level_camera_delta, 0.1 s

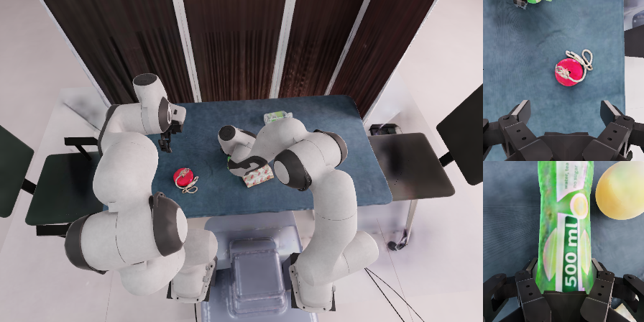R -31 1134 675, 8 97 25, 95 0 -31, 60. L -285 858 578, 0 100 -1, -7 -1 -100, 85. Camera 1162, 0 87 49, 100 0 0

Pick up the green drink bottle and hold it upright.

R500500500500500500460 L500500500
